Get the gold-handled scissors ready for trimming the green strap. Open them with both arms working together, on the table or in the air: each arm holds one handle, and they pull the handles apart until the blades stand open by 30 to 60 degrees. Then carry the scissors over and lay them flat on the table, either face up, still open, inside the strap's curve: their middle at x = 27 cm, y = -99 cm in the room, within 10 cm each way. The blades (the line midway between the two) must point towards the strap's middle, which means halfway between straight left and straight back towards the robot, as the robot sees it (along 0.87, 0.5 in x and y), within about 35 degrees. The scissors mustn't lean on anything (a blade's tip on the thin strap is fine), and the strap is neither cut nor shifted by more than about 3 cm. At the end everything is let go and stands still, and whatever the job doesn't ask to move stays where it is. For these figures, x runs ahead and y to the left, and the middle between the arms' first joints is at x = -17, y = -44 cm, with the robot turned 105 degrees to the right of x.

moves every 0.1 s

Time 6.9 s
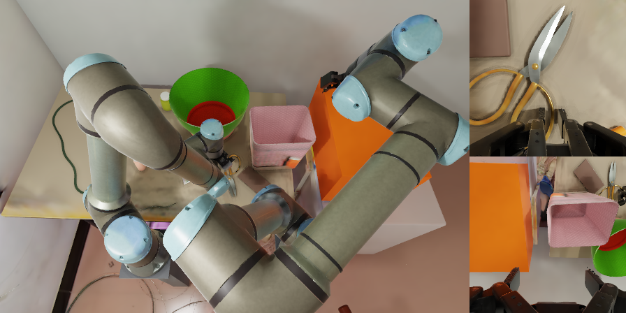C560 R578643389499588547400498500087 L485763383500600500428500431013

L500500500500500500480
L501500500500500500495
L501500500500500500495
L500500500500500500495
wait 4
L500497500
L500494500
L501488500
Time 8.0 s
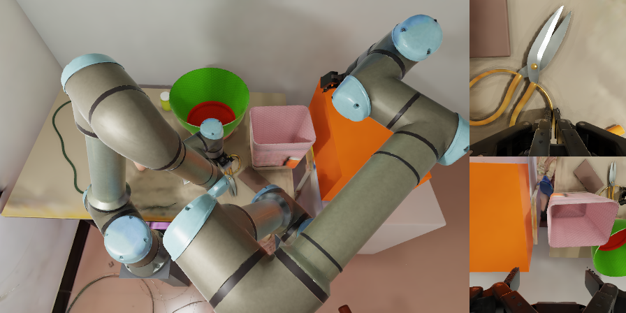C560 R578643389499588547400498500087 L485762382499600500428499431005

L501484501
L501488501
L501488501
L501487500
